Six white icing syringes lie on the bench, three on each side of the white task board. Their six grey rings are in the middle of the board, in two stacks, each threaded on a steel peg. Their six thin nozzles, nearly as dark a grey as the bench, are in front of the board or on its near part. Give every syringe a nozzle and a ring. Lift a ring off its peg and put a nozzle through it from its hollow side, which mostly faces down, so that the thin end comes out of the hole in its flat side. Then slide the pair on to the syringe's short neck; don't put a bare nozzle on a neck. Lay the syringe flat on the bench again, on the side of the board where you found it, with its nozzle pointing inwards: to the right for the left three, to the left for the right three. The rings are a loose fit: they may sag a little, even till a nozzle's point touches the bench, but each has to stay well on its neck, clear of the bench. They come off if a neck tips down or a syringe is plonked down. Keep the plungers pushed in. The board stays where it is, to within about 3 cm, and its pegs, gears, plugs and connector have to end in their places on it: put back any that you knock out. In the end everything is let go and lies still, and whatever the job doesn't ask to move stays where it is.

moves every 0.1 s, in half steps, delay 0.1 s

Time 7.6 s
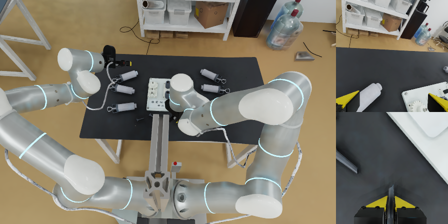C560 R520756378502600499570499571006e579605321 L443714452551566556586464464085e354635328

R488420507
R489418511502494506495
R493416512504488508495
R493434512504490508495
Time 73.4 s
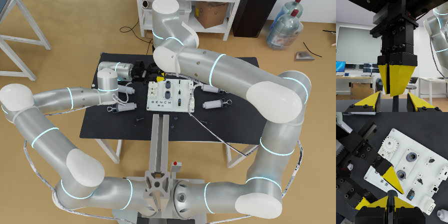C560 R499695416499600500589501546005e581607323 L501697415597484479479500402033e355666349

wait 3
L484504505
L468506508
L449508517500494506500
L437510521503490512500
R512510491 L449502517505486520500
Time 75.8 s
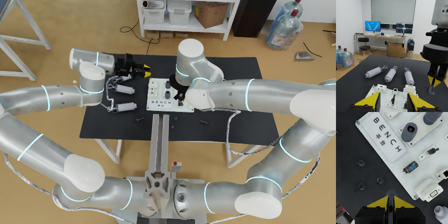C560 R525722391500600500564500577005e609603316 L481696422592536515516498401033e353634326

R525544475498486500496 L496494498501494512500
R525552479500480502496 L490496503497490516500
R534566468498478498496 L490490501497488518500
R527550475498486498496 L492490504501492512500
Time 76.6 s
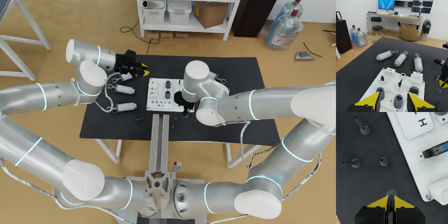C560 R534742382500600500543500590005e613606319 L478694422579556525531498405033e359624319

R506536496 L478492509491482523500
R506536494 L477484513493482526500
R508534496 L473482517494480528500
R504522500 L473480519494482528500
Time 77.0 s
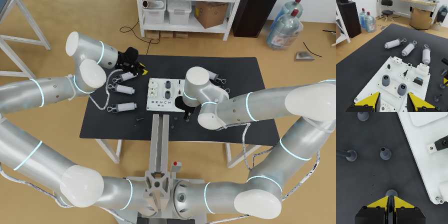C560 R535748381500600500541500591005e612608322 L474694422565570528543496410033e363618315

R502516500 L475478519493482526500
R500508502 L477478519491482525500
R502506500 L479478517489482525500
R502504498498500500526 L481476517489482525500
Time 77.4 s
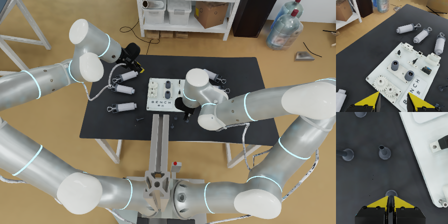C560 R535750381500600501541500591005e610608323 L469693423547584528556497417033e368613311

R502504498498498500526 L483474517489482525500
R500492500500498500518 L483474517487482523500
R498478502 L485474519487482521500
R504456502 L485476519485482521500
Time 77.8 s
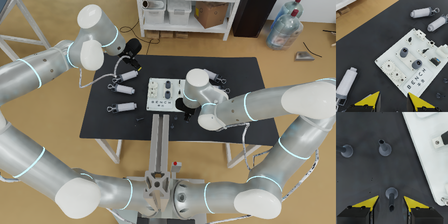C560 R536751380501600499541500591029e611608323 L464691424528593523568497426033e374609311

R510440503 L487478517483482521500
R530442502 L487478517485482519500
R550454499 L489478517487484517500
R546472496 L493484514491490513500
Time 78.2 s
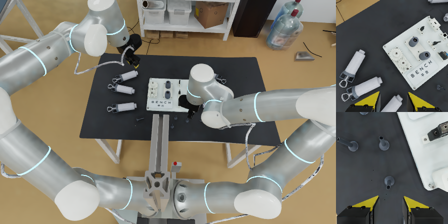C560 R541743380501600500540500592029e619607317 L460689425512599512577498437033e381607315

R554482493 L495486514493492510500
R558486493 L494490508490490509500
R558490493 L495490510490490509500
R548494493 L497490510494494506500
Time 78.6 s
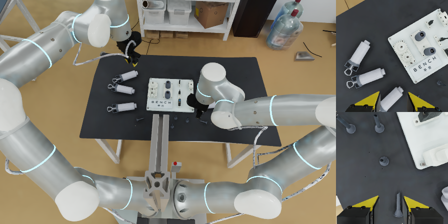C560 R552739379501600500540500592029e630607310 L458687426505600504582499443033e387607318

R538498494e547516481 L500492508496496504500
R532500496e541516486 L500494504496496504500
R524500497 L500494504
R518500497 L502494504498498502500
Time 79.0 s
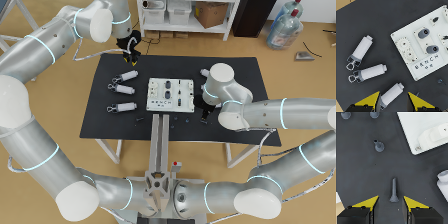C560 R559739378500600500541500591029e637610307 L457686427502600501584499445033e389607320

R514500497 L502496502
R514500497 L502496504
R514500497 L502498502500498502500
R512502499
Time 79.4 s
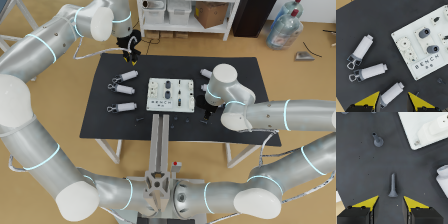C560 R561740377500600500540500591029e640611305 L457686427501600500584499446033e390607321

R510506499
R506506500e516512503
R504504500e514512503
hold
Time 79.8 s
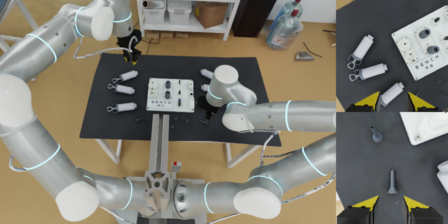C560 R563741377501600500540500591029e641612305 L457686427500600500584500446033e391607321

R498494504
R496494504
R498494504
hold
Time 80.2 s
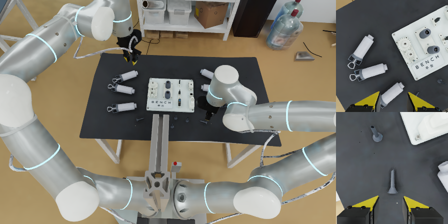C560 R563741377500600500540500591029e642612306 L457686427500600500585500447033e391607321

hold
hold
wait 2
R496508502500500500491
R492518504500500500491
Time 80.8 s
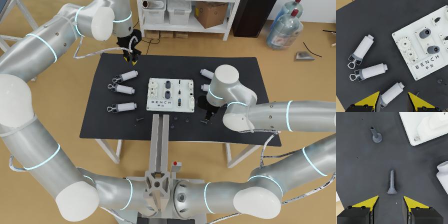C560 R563741377500600500540500592028e642612306 L457686427500600500585500447033e391607321

R488538505500500500494
R488556505
R496568498
R502574494
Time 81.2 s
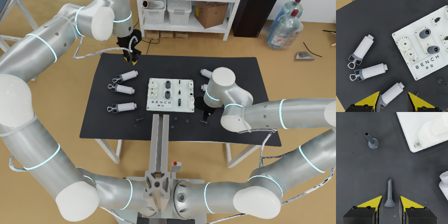C560 R560747380499600502540499592021e639613312 L457686427500600500585500447033e391607321

R506564492e488522545
R507554490e496522536
R502534494
R502520496
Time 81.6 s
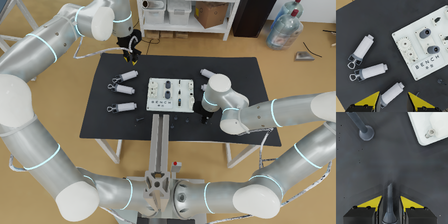C560 R560757379500600501540500592021e636616319 L457686427500600500585500447033e391607321

R500508498498500500480
R502504498498500500480
R500502500500500500492
R500502500500500500495
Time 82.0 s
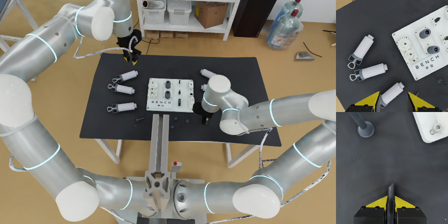C560 R560759379500600500540500592006e636616320 L457686427500600500585500447033e391607321

R500502498500500500495
R500502498500500500495
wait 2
R500486498
R500468498
R496440502
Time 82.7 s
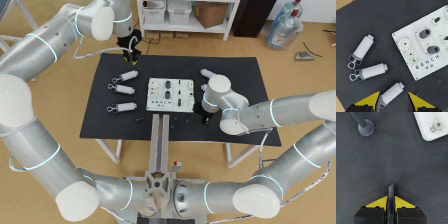C560 R561758378500600499541501591006e636616319 L457686427500600500585500447033e391607321

R492420508
R489416513e533494452
R487414519506496508495e539500452
R489414523509492512495
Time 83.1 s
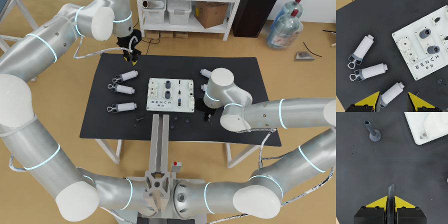C560 R561746378500600498540502592006e641614311 L457686427500600500585500447033e391607321

R493424524509494512495
R494426528509490518495
R494424536511484525495
R498444532509492520495
